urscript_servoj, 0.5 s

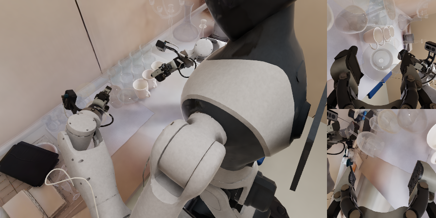R joints -85 -40 76 -134 3 20 37, 369 -76 228, 53 77 -37, 34 -59 -73, 97. L joints 80 -48 -87 -120 -12 20 -49, 431 147 250, 53 -76 -38, -13 -52 85, 68. Camera -59 395 815, 38 -48 -79, -79 -62 0
servoj([-1.4785, -0.7051, 1.3350, -2.3379, 0.0522, 0.3499, 0.6452]) # right
rq_move(49) # right
servoj([1.3945, -0.8441, -1.5238, -2.0870, -0.2151, 0.3576, -0.8529]) # left
rq_move(112) # left

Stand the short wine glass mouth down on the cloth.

servoj([-2.2644, -0.5384, 2.0130, -2.3979, -0.3432, -0.3601, 0.6013]) # right
servoj([1.1987, -0.6596, -1.3072, -2.0837, 0.1229, 0.1581, -1.0090]) # left
rq_move(163) # left
